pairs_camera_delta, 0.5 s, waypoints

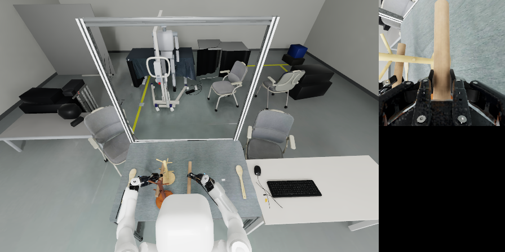R 3 386 1166, -61 12 78, 69 56 46, 27. L -221 390 1180, 79 -5 61, -42 69 59, 27. Camera 1278, 0 -71 -71

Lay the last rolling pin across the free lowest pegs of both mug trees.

R: position x=-130 y=-7 z=-21 rotation rx=-1.4 ry=-10.9 rz=+14.2 grip=-27 | L: position x=-8 y=+1 z=-4 rotation rx=+0.1 ry=+0.2 rz=-0.1 grip=+23
